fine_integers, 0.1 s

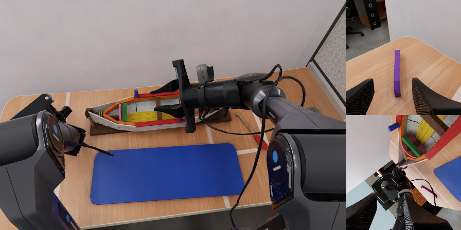R 327 -3 187, 31 85 -42, -67 -11 -73, 34. L 381 352 57, 56 68 -48, 76 -64 -2, 48. Camera -31 6 646, 56 -7 -83, -12 -99 0
32690,-315,18712,-17680,9460,1796,3352,38088,35239,5691,-21616,-9917,-12668,4753

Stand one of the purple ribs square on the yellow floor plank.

32699,-334,18711,-17675,9474,1785,3468,38283,35446,5866,-21390,-10073,-12775,4652
